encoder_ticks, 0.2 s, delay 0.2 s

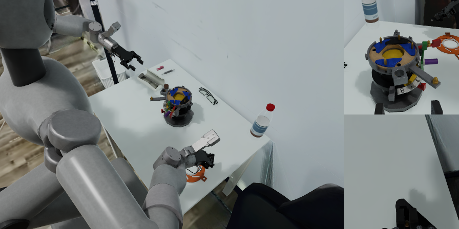R joints 64 86 -110 -125 90 -11 -45, 396 -346 98, 78 -11 -62, -14 -99 0, 5. L joints -87 80 113 -101 -71 -14 -46, 397 169 247, 28 -91 -31, -96 -29 0, 50. Camera 21 -565 878, 39 49 -78, 78 -63 0
2777,3026,792,620,3073,1926,1541,5,1053,2955,3335,894,1244,1894,1530,50

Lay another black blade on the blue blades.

2852,2997,852,541,3133,2084,1501,0,1053,2955,3335,894,1244,1894,1530,50
